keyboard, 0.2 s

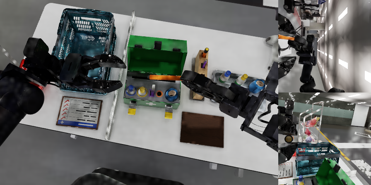R 128 560 236, -78 27 57, 31 95 -3, 15. L -51 536 238, 96 -23 -18, -18 0 -98, 45. Camera 913, 0 94 33, 100 0 0

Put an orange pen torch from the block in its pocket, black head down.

R> a23 r13 s15 i2 j14 x15
